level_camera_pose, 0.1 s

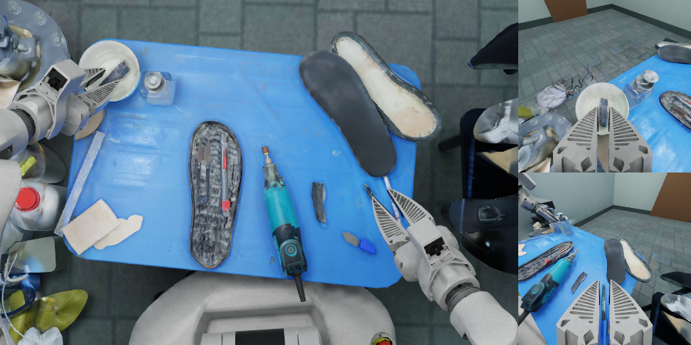R 212 1368 40, -36 70 62, 86 -1 51, 22. L -286 1411 261, 38 81 44, 77 -1 -64, 25. Camera 1467, -1 100 7, 100 1 0
R553842260464570562586499551022 L428853315538581544577499436025

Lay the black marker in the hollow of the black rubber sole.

R553847260464571561586500551028 L428847314541579545576498434025
